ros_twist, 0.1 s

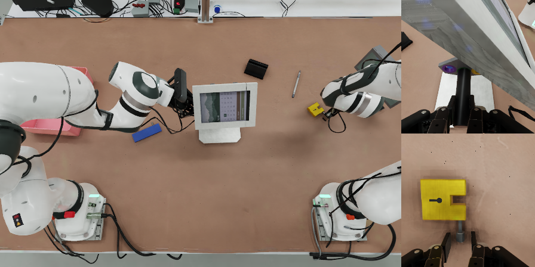R 379 -566 14, -1 0 -100, 56 -83 -1, 33. L 336 41 181, -1 -73 -68, -100 -5 6, 22. Camera -96 30 1036, 36 0 -93, 0 -100 0

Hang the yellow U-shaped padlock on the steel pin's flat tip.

right_twist: {linear: {x: -0.001, y: -0.006, z: -0.007}, angular: {x: 0.00, y: 0.00, z: 0.00}}
right_gripper: {position: 0.033}
left_twist: {linear: {x: 0.000, y: 0.000, z: 0.000}, angular: {x: 0.00, y: 0.00, z: 0.00}}
left_gripper: {position: 0.000}
